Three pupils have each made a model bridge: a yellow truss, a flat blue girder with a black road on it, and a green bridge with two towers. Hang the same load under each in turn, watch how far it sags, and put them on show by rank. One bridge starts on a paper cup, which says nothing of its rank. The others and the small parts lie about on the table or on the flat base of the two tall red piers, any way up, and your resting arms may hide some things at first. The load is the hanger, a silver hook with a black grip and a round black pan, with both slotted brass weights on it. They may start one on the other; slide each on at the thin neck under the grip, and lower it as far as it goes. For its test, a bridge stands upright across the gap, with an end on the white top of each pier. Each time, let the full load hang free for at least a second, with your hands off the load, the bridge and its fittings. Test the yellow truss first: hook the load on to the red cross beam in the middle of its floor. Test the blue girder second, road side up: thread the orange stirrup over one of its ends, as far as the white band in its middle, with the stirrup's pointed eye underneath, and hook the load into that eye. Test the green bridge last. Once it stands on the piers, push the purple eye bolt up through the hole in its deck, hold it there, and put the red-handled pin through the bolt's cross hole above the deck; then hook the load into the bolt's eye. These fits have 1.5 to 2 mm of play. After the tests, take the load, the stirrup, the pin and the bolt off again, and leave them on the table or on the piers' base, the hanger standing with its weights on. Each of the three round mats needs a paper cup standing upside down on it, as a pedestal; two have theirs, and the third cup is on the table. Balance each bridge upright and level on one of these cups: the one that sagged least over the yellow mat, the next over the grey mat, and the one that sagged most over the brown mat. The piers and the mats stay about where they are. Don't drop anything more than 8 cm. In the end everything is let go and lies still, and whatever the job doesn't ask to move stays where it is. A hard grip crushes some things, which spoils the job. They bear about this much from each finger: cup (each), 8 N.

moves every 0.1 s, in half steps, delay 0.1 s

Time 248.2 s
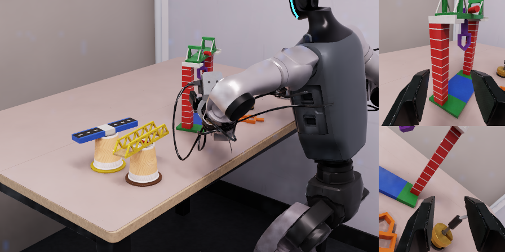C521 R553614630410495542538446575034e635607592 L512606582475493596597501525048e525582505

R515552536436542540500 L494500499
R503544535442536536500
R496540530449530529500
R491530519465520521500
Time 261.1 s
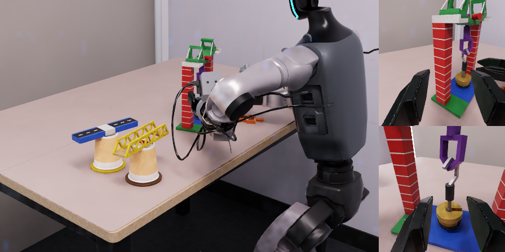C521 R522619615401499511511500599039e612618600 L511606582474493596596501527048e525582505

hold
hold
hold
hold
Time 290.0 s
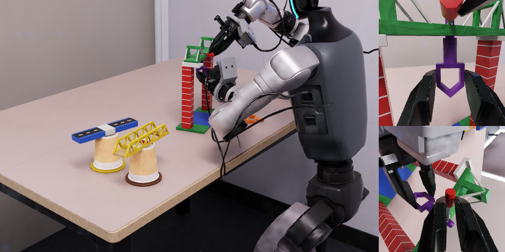C521 R520588607435569468441428464010e588579634 L513602616441476577580500561031e526608538

R512496486
R507494491
R505496495
R502496498
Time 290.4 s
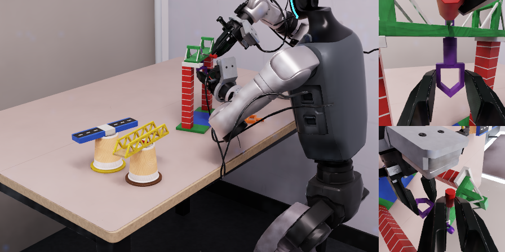C521 R522588604436569467441428464010e589579634 L513602616442475577580500560031e526608538

R502496500
R502494500
R502496500
hold
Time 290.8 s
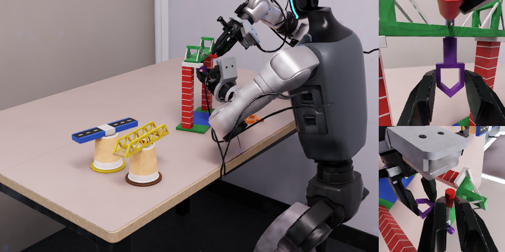C521 R522588604436569467441428464010e589579634 L513602616442475577580500560031e526608538

hold
hold
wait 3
R518490517503502496491 L500502502502500502490
R535480535505506491491 L498502502503500505490
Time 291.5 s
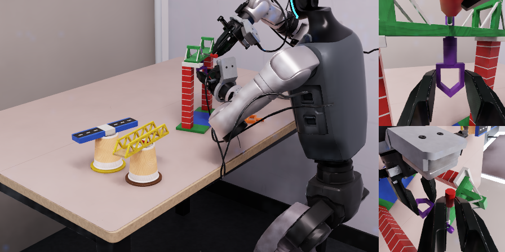C521 R522588605436569467441428464010e590579634 L513602616442475577580500560031e526608538

R558486548510508483491 L496504499503500505490
R570498548511508479491 L498504500504500503490
R579530541514506474491 L500506500504500503490
R584558534517502468491e573474498 L500508500504500503490
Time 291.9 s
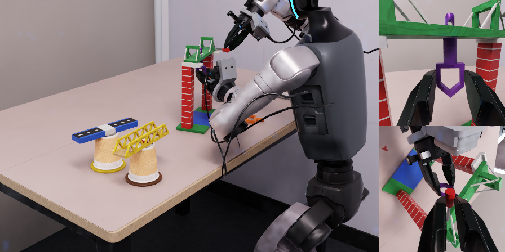C521 R530586612440576474433435464010e596575635 L513601617442472577580501561031e526608538

R578584531519494466491e563480495 L500508500503502505490
R574600533519488462491 L500506500
R563610537517482462491 L500506500503500505490
R557606556523480465491 L500508500
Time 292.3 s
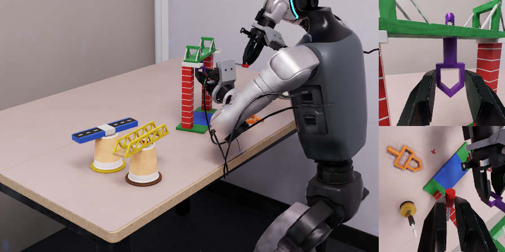C521 R546601619459589482422456456010e608573634 L512601617443468576580502560031e527609539

R552604574525480465491 L500508500504500503490
R549606580527480465491 L500508500504500503490
R547604585527482465491e482520501 L500518500
R544604587527482465491e473522502 L500526500
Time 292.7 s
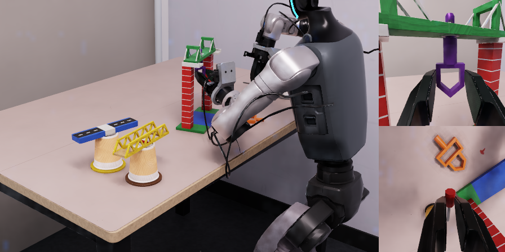C521 R553616629475596489422474444010e608577634 L512602617443466575579502561031e527610539

R538592574524484469491 L500532500
R532580561520488472491 L502534500
R522556541515492482491 L502534498
R516540527510496489491 L502534498
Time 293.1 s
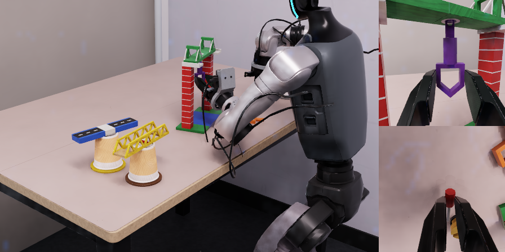C521 R559632642493600502425496434010e603581634 L512606617443465574579501561031e530612540

R510530514505498495491 L502524500
R507530505 L502516500
R504518503 L504510501
R505510505 L504508499
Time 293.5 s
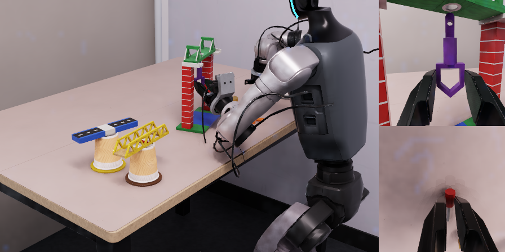C521 R560638643495600504426499433010e602584634 L511609617443465574579502561031e531613540

R503502505502500498522 L504508501
R504502503502500498522 L504506501
R504502503502500498517 L502506500
R504502503 L502504500
